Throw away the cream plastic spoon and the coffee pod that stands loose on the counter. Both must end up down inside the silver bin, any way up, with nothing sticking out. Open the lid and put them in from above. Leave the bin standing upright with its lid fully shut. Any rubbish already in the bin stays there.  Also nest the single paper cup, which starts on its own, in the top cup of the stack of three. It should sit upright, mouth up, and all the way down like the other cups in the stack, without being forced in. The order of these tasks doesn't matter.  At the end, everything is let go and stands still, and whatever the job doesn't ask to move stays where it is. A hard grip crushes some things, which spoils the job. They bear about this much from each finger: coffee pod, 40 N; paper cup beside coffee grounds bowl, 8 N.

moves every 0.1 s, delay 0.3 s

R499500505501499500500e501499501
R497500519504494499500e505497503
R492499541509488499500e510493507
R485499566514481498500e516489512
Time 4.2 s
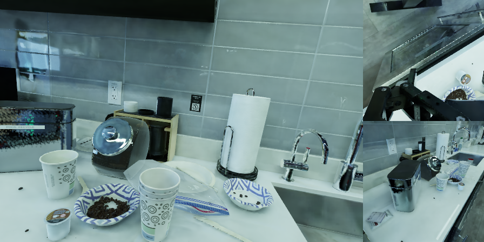C512 R457520276479597507424479561088e379445194

R477499588518475497500e521485519
R468500604522470497500e525482526
R458501614524467496500e528480532
R448502619526465495500e529479537
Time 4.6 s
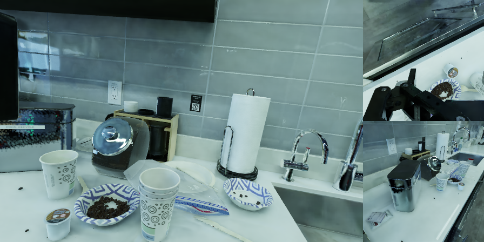C512 R455519284479597513419475553088e381444195

R438503619527465494500e528480542
R430504614528466494500e526482545
R425506606527468493500e523484548
R422509595526471492500e520486549
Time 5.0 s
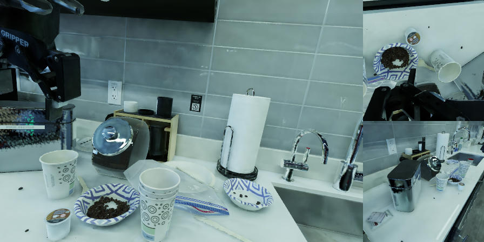C512 R442519316476593529406470518088e388440201

R422512582524475491500e516489549
R425516568521478491500e512491548
R431518554518482491500e508493545
R439519542515485491500e505495541
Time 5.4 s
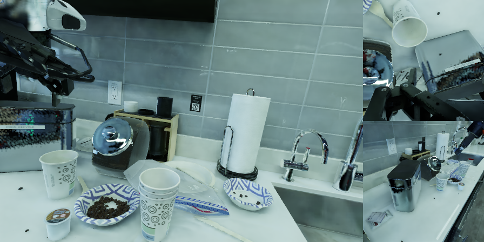C512 R416521351468582547406478475088e395435213

R450517532512488492500e503497536
R462514524509491493500e501498529
R476509518507494495500e501499522
R488503514505496496500e501500515
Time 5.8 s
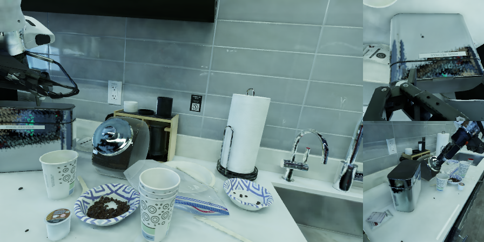C512 R396526364466577554410490457088e397433223

R496499511504498498500
R499496510503499499500
R500495509503500499500
R500496509
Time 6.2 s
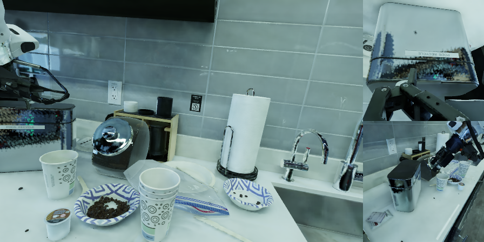C512 R386531368465575556414498450088e398433229

R500496508
R499497507
R498499505
R499500503
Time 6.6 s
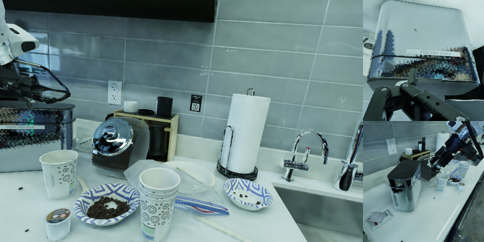C512 R386531369466575557414499449088e398433230

hold
hold
hold
hold
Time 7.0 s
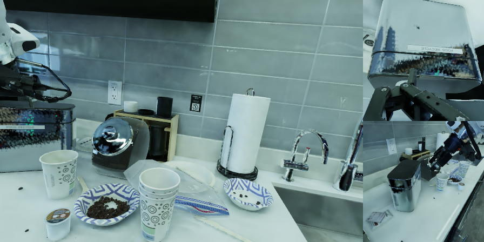C512 R386530370466574558414500449088e398432231

hold
R499502502501500501486
R498505505503500502486
R497509508504499503472
R497512511505499503482
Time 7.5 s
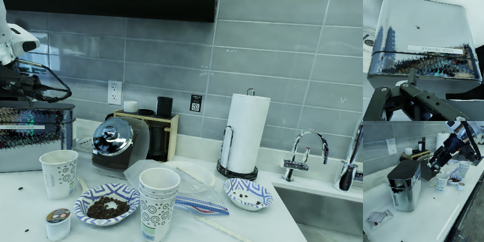C512 R385531370466574558414500449088e398432231

R498514514505499503466
R500513516505499503476
R500513517505499503469
R500512517505499503479
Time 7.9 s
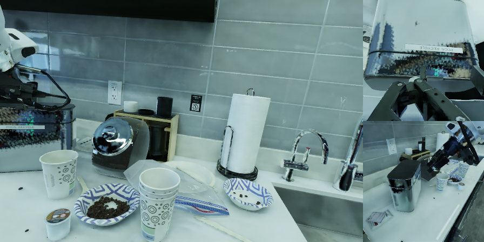C512 R384533372464570561414500449058e398433234

R499512517506499503466
R498511518506499503473
R497508519505499502478
R495504521504499502489
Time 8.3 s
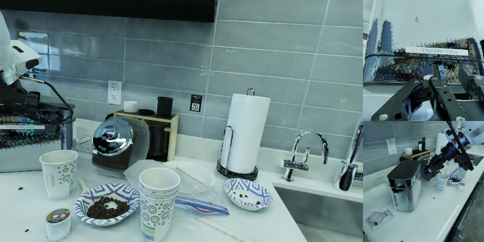C512 R383537375461566564414500449027e399433240

R495500521502499502500
R495498521
R496494517
R498491513
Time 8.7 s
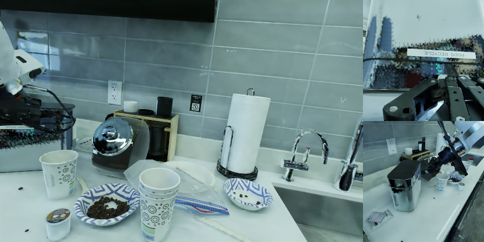C512 R382540379461563567414501449000e400434246

R499488508
R501485505
R501480505
R500476505
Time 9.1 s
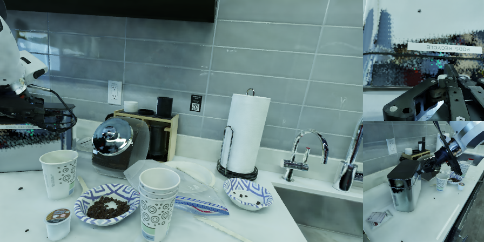C512 R380539383460562567414500448000e400435250

R499469508
R497464511
R494454518
R490446525
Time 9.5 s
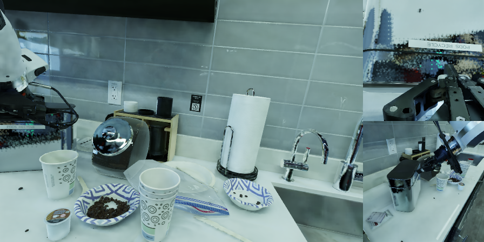C512 R381538384460563567415501448000e400434249

R487444532
R485446537
R482455543
R480465550
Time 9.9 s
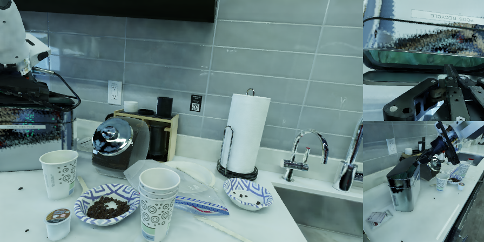C512 R379527389459562567415501447000e400434248

R480480554
R481492556
R486501547
R490505537
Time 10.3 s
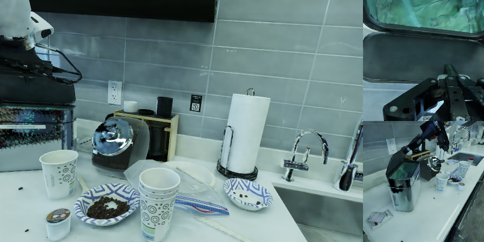C512 R374513399459561568415501447000e400434249

R495504524
R498501514
R500498507
R501497504
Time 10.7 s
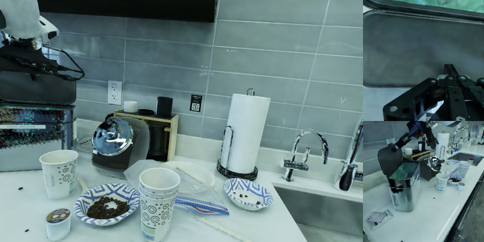C512 R369512412459561567415501447000e400438260

R501497502
hold
hold
R501502499
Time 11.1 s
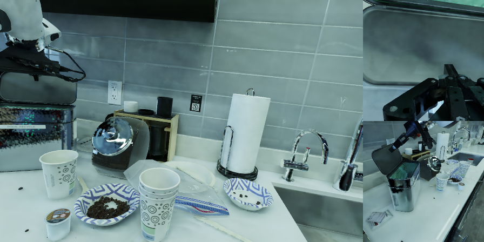C512 R369512415459561567415500448000e400439264

R501502499
hold
hold
hold
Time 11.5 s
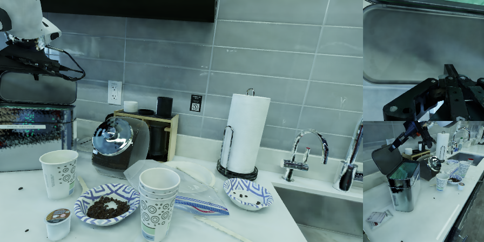C512 R369511415459562567414500448000e400439264

hold
R504502492
R507504486499500499500
R515510466496500497514
R522515446494500496506
R532521427490500493508
R539524414486501491500
